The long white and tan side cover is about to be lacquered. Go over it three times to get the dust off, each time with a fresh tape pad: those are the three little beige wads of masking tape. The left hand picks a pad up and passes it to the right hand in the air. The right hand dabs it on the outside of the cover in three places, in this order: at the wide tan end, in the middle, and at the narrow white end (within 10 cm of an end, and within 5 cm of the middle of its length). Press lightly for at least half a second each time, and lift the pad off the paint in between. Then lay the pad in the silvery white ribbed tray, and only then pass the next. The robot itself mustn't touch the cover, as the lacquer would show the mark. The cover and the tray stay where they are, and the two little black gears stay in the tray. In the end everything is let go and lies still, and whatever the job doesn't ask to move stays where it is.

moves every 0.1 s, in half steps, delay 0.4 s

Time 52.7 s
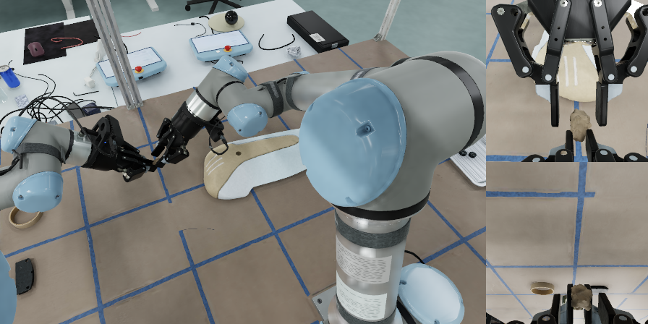C552 R444663383435571471541500409039 L443667382565571529541500409016

R500502500500500500462
R500502500500500500479
R500500500500500500483
R500500500500500500483
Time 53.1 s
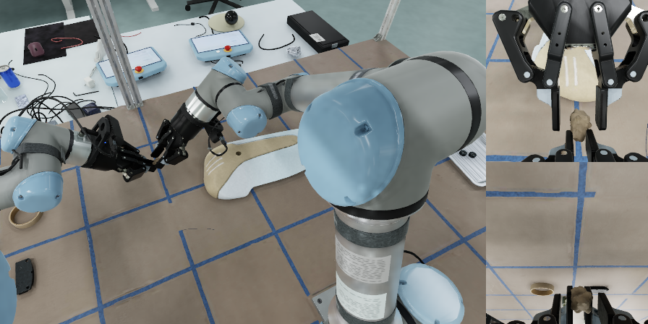C552 R443663383435571471541500409021 L443667382565571529541500409016

R500500500500500500483 L500500500500500500524
L500500500500500500524
R509494504 L491490496500500500524
R517488507501500498490 L483482493500500500524
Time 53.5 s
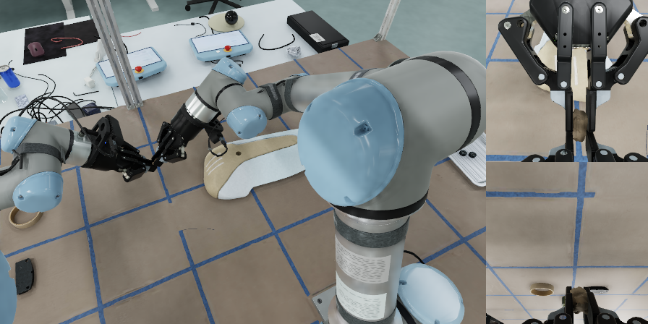C552 R443664383435570471541500409016 L442668382565571529541500409016

R537488516506500487490 L459456478497500507514
R555486524509500478490 L438430467495500511500
R589498536518500462490 L408408450490500524510
R617510548525500447490 L387392434485500535510
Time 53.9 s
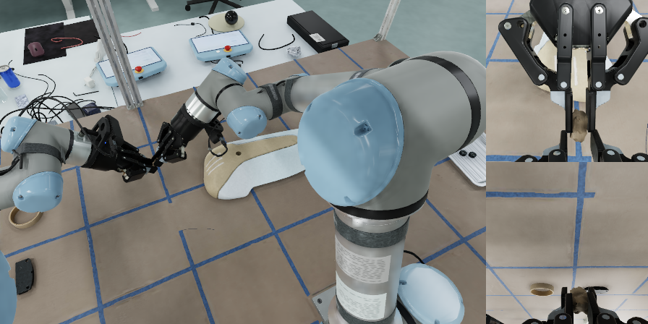C552 R444664383435571471541500409016 L442667382565571528541499409040

R653528559533500429490 L365402418480500546520
R681540571539500414490 L351416406477500553519
R684554573540500413490 L362442410479500550520
R681560569539500414490 L376462418481500544519
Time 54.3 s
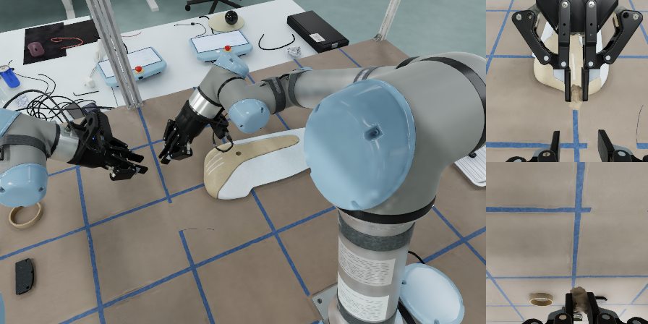C552 R451664386444579474541500409016 L434659378561575526541499409040

R653564559533500427490 L408478441486500533520
R625566549528500440490 L437488460491500522519
R586564533519500460490 L462492477494500513521
R554562521511500474490 L479496489499500508520
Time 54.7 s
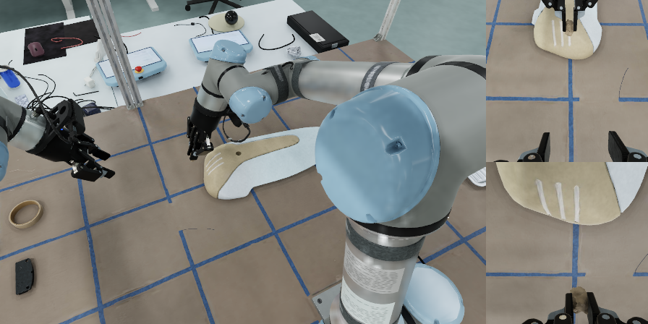C552 R472670394474596488541499409016 L418650367544588519541499409059

R530550511506500485490 L487496494500500504511
R515542506503500493490 L493498497501500503510
R507532503 L494498498
R504524502
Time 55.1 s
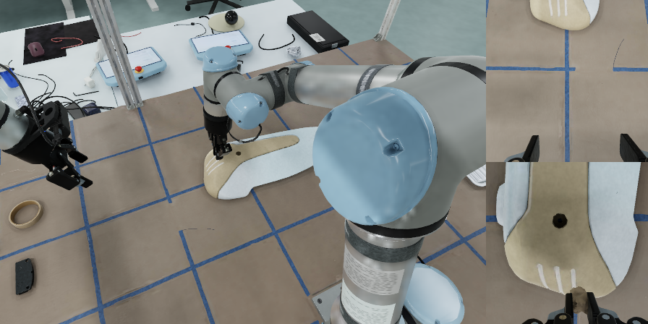C552 R486678399497600498541500409016 L411649362536592515541499409079

R502516501
R500510500
R500506500
hold
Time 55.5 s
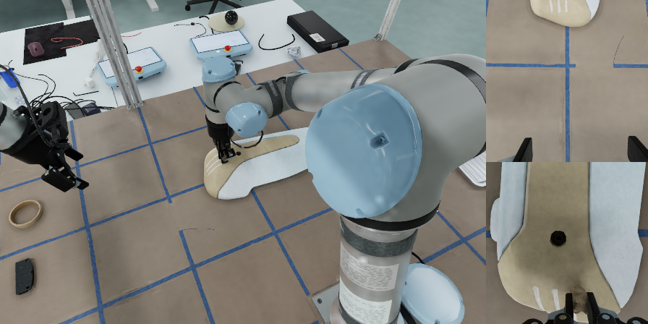C552 R488683400500600500541500409016 L410649362535592516541500409089

hold
hold
hold
R501502498
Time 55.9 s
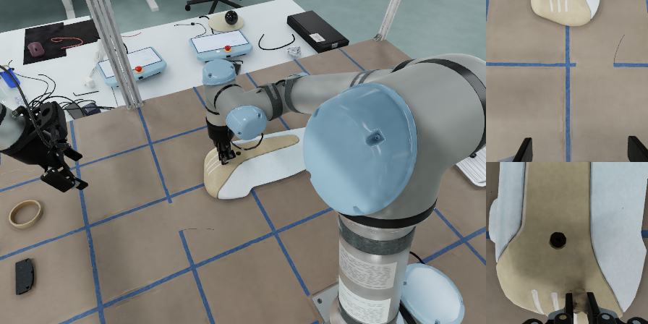C552 R488684400500600500541500409016 L410648362535592516541500409089

R501504498
R501504498
R501504498
R501504498
R502504496
R503504497
R503504497
R503502497
R503502497
R503502497
R503502497
R503502497
R503502497
R503502497
R503502497
R503492497
R503480497
R511468500
R519456506
R546458524
R572466540
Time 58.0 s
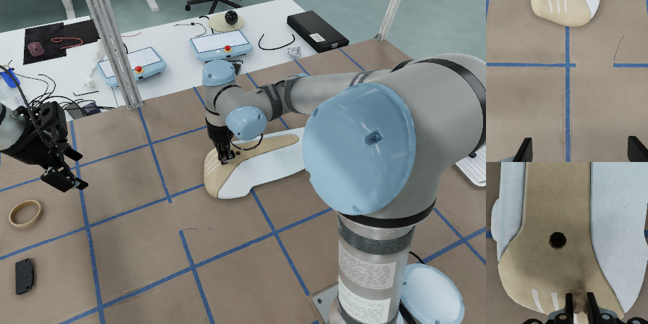C552 R488684400500600500541500409016 L410648362535592516541500409089

R614476560
R649486575
R672492585
R685494590
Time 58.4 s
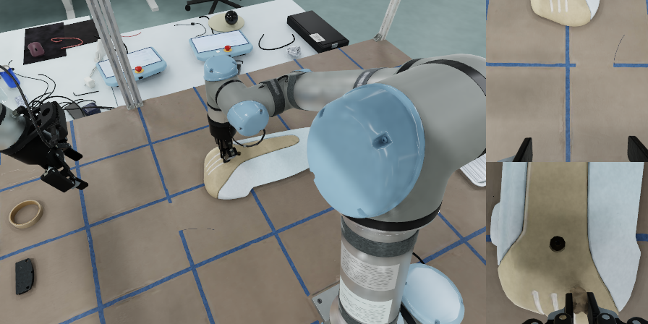C552 R491681401500600500541499409016 L410649362535592516541500409089

R672502585
R655508575
R615520556
R582528542
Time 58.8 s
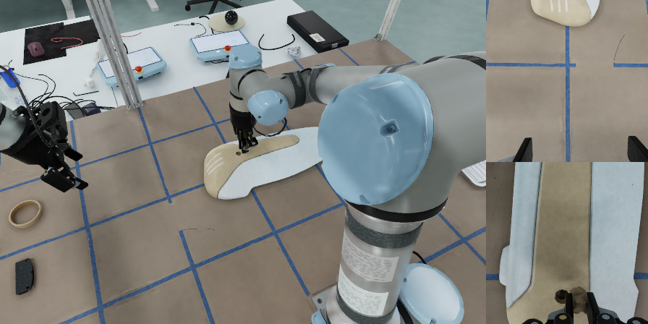C552 R509680410500600499541499409016 L410649362535592516541500409089

R550532526
R529532514
R516526509
R507520505
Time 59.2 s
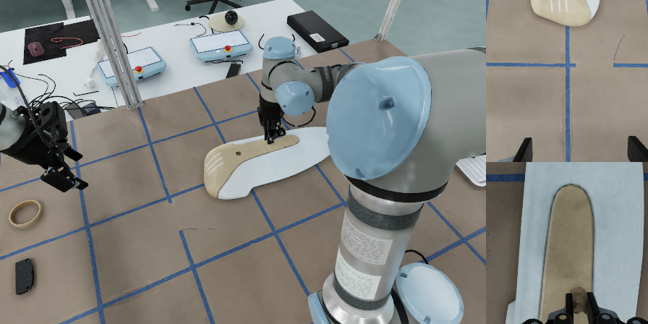C552 R526682419500600500541500409016 L410649362535592516541500409089

R503514503
R501510503
R502506501
R503504499
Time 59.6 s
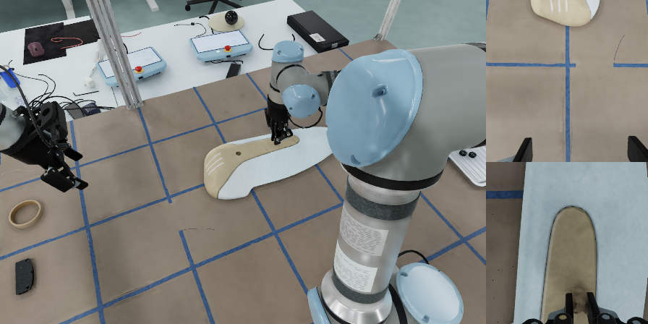C552 R529686420500600500541500409016 L410649362535592516541500409089

R503504499
hold
hold
hold
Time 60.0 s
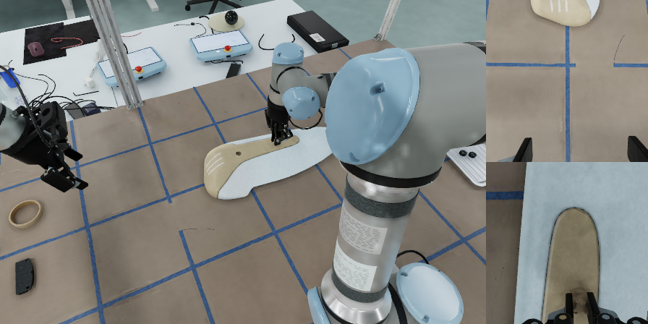C552 R529686421500600500541500409016 L410649362535592516541500409089

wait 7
R501490498
R501480498
R510466502
R518456508
R545458526
R572468540
R613478562
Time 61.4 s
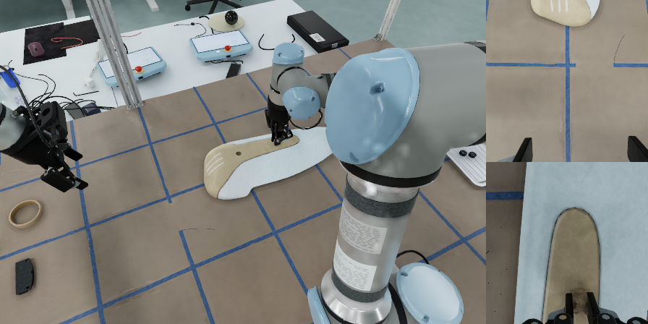C552 R530686420500600499541499409016 L410648362535592516541500409089

R644486579
R667498592
R682510598
R668526590
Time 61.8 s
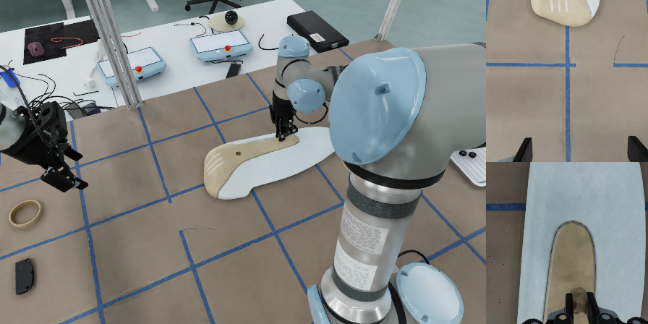C552 R536682423500600499541499409016 L410648362535592516541500409089

R653538579
R614546560
R583550544
R551544528
